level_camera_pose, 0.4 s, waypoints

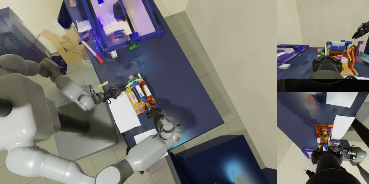R 59 1118 213, -32 70 63, -88 2 -47, 24. L -76 1213 348, 87 20 45, 46 0 -89, 8. Camera 1344, 0 97 25, 100 0 0
R515780303468570563412502453024 L481803337587520545546500411008

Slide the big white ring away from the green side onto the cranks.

L482801337582537544547501412000
